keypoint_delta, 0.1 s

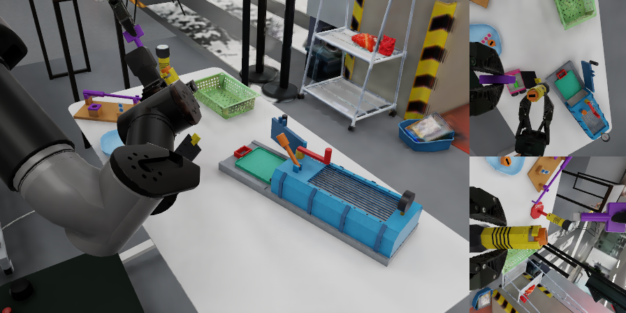R -135 500 953, 1 33 94, 87 -47 16, 34. L -250 376 1030, 45 85 -27, 11 -36 -93, 13. Camera 722, 0 59 81, 100 0 0

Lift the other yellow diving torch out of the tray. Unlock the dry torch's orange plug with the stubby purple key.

R500500500530484505470516495 L473532529476519521480507498
